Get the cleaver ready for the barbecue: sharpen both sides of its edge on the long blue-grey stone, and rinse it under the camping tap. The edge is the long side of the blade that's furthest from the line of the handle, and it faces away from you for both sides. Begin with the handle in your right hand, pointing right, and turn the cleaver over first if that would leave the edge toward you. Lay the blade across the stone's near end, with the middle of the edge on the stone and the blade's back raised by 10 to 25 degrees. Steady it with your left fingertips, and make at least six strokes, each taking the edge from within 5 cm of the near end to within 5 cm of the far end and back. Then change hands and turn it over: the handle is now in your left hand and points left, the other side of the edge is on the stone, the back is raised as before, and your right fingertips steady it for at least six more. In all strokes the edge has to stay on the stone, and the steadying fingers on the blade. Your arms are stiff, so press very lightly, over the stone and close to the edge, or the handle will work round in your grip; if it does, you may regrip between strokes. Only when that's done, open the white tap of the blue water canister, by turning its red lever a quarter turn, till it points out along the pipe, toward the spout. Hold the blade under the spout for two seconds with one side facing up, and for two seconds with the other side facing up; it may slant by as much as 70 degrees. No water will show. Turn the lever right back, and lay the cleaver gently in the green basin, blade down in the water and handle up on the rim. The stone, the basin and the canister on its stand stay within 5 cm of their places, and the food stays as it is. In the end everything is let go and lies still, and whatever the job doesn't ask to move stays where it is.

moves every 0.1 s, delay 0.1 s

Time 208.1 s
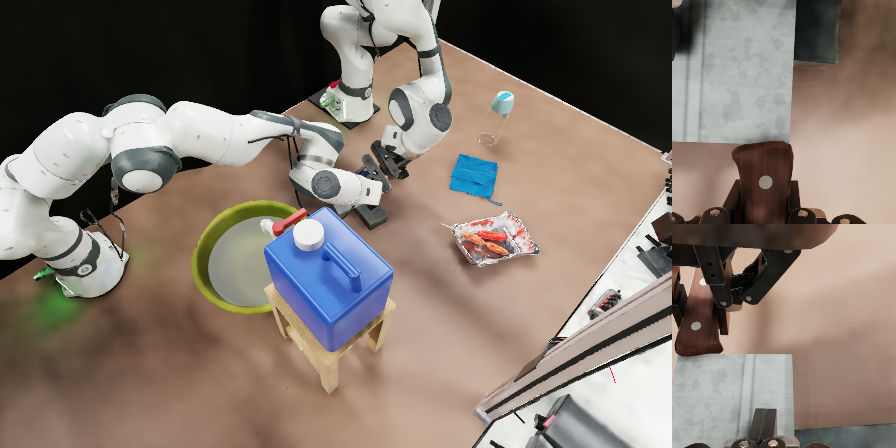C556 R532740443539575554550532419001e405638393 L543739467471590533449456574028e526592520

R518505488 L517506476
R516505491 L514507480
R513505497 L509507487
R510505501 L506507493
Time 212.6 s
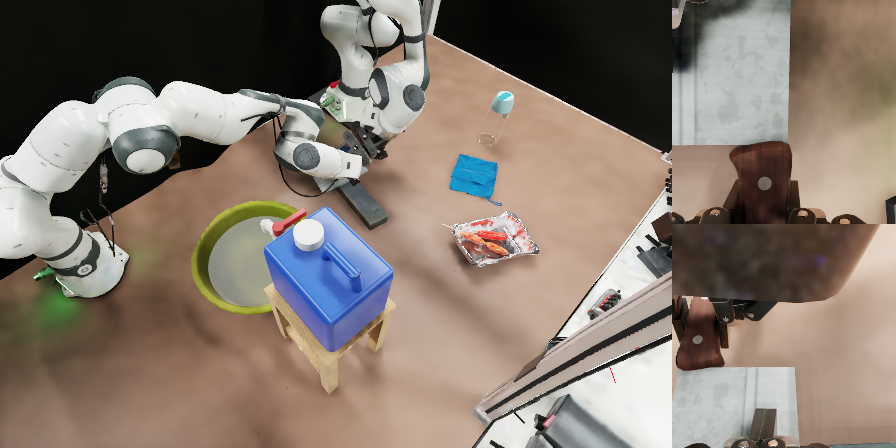C556 R519740468539574554551532420001e400634403 L528741491470589534450455574028e528585538

L503500499
L503500500
L502501500
hold
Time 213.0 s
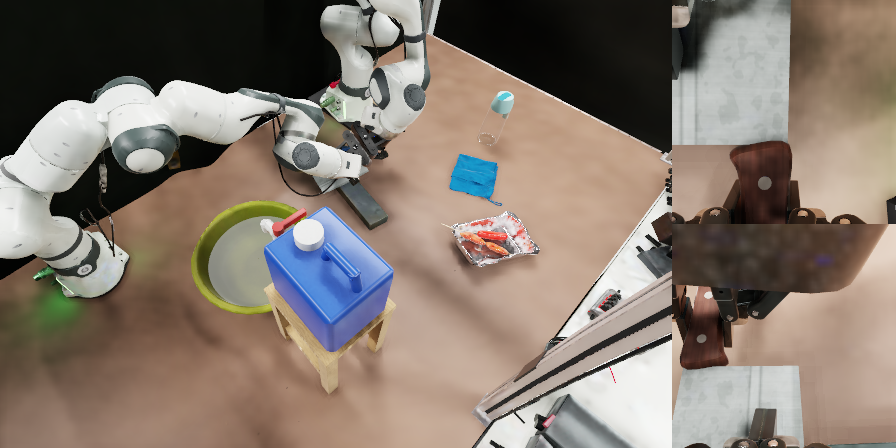C556 R519740468539574554551531420001e400634403 L528740491470589534449455573028e528585538

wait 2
R502501499 L503501498501501500490
R504502498 L505501495501503501490
R505503497 L506501492
R507504497 L508501490
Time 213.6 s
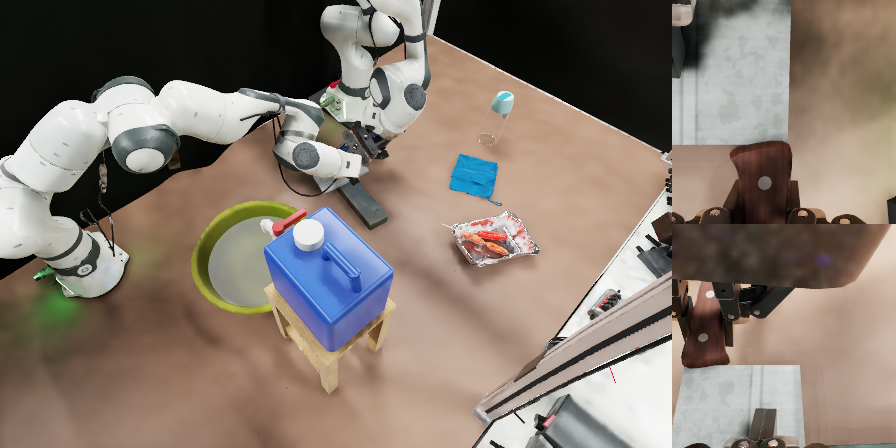C556 R519740468539574554551531420001e400634403 L528740490470589534449455574028e528585538

R508504494 L509501487
R509504492 L510501485
R511505489 L511501482
R512505487 L512502480
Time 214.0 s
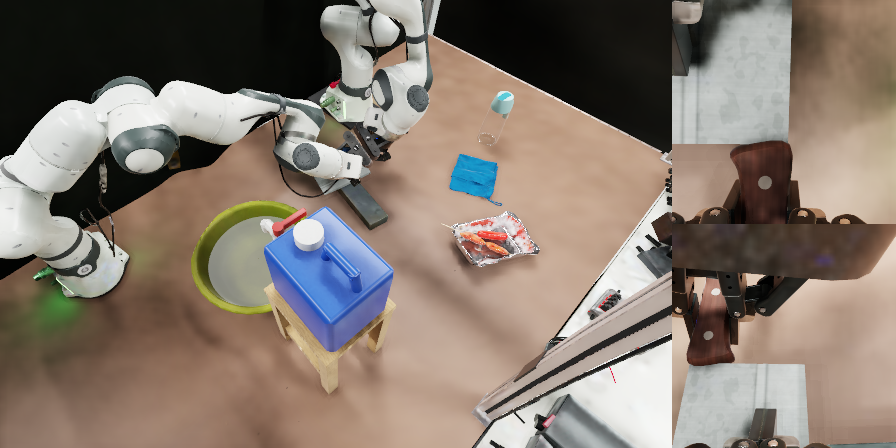C556 R520739466540574554551531420001e400634403 L530740488470589533450456575028e528586536

R514505484 L512502478
R515506482 L513502477
R517506480 L513502475
R519507478 L513502474502500502490
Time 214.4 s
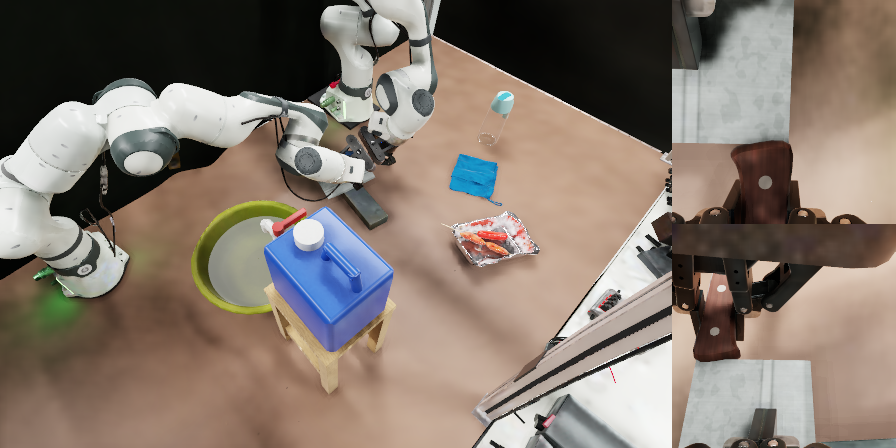C556 R523739461541574553550530419001e401634401 L534740483471590533450456575028e528587532

R520507477 L513503473502500503490
R522508476 L513503473502500503490
R523508476 L513504473502500503490
R524509476 L513504474503501503490
